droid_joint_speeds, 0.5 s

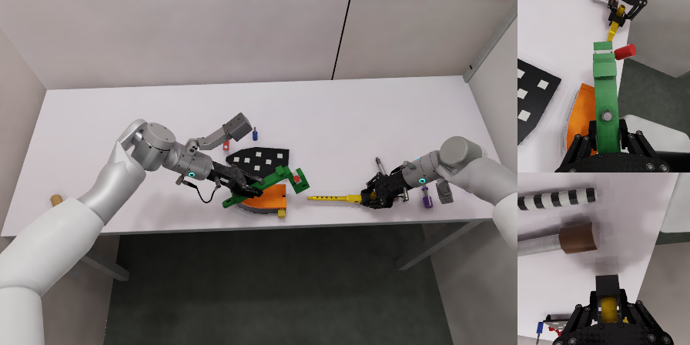R joints 85 39 -123 -47 -126 12 -63, 511 -275 37, 1 51 -86, -100 2 0, 24. L joints -69 30 76 -62 -52 38 -55, 504 8 118, -3 -76 -65, -89 -28 37, 26. Camera 147 -7 867, 47 1 -88, 0 -100 -1

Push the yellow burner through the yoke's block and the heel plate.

[0.00, -0.01, 0.00, 0.02, 0.00, 0.02, -0.02, 1.00, -0.37, -0.20, 0.41, -0.04, 0.58, -0.22, -0.14, 1.00]
